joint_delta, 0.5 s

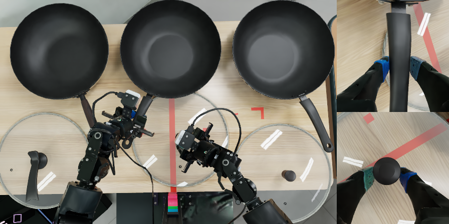R joints 12 26 -41 76 18 28 -25, 277 -37 56, 33 57 -75, 85 -52 -2, 34. L joints -24 -19 28 72 -37 -6 62, 350 93 88, 32 -32 -89, -41 -90 18, 28. Camera 294 -9 851, 9 1 -100, -2 -100 -2

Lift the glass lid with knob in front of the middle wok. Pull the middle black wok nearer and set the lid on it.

R521642516606732543372466 L500500500500501500500472
